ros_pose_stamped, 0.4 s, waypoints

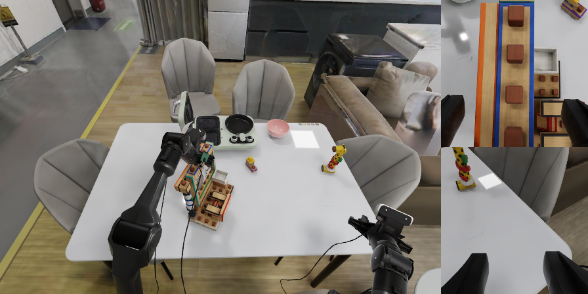R 202 -431 227, 66 -49 -57, -58 -81 2, 43. L 450 135 248, 42 -22 -88, -40 -92 3, 78. Camera -74 79 875, 69 -4 -73, -3 -100 2
right_pose: {position: {x: 0.2024, y: -0.4306, z: 0.2266}, orientation: {x: 0.845, y: -0.266, z: 0.439, w: 0.153}}
right_gripper: {position: 0.0430}
left_pose: {position: {x: 0.4497, y: 0.1349, z: 0.2478}, orientation: {x: 0.950, y: -0.195, z: 0.236, w: 0.066}}
left_gripper: {position: 0.0776}

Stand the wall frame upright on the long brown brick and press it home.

right_gripper: {position: 0.0434}
left_pose: {position: {x: 0.4354, y: 0.1505, z: 0.2761}, orientation: {x: 0.933, y: -0.174, z: 0.300, w: 0.100}}
left_gripper: {position: 0.0780}
